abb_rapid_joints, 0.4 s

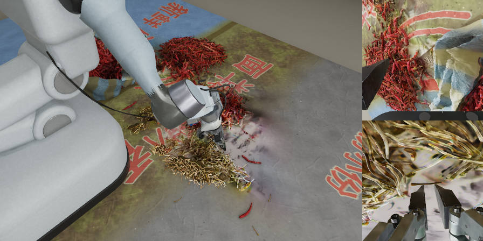R joints -55 40 -19 78 -70 -1 -49, 356 -443 12, 25 -28 -93, 76 65 1, 14. L joints 45 -17 31 -108 30 -3 23, 379 218 202, 39 -43 -81, -65 49 -58, 101. Camera -344 -845 990, 51 48 -72, 69 -73 0
T_ROB_R: MoveAbsJ [-54.6,40.2,-18.8,78.4,-69.6,-0.8,-49.2], vmax, fine, tool0;
T_ROB_R: g_MoveTo 13.9;
T_ROB_L: MoveAbsJ [45.0,-16.8,30.6,-108.3,29.9,-2.9,23.1], vmax, fine, tool0;
T_ROB_L: g_MoveTo 100.8;

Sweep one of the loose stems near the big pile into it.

T_ROB_R: MoveAbsJ [-53.7,40.2,-18.7,76.6,-69.3,0.6,-48.5], vmax, fine, tool0;
T_ROB_R: g_MoveTo 14.4;
T_ROB_L: g_MoveTo 101.4;
